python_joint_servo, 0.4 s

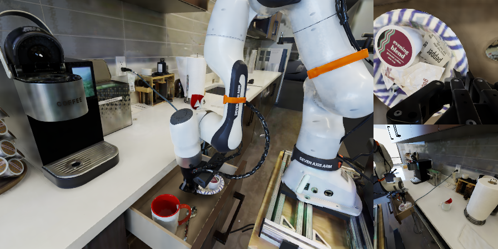R joints 20 28 6 -144 -44 158 73, 322 174 72, -8 -24 -97, 9 97 -25, 11. Camera 72 659 590, 49 -77 -40, -83 -56 6
arm.servo_j([0.356, 0.494, 0.105, -2.515, -0.770, 2.765, 1.277])
arm.gripper.move(0.011)

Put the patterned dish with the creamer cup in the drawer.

arm.servo_j([0.405, 0.544, 0.050, -2.494, -0.833, 2.806, 1.347])
arm.gripper.move(0.000)
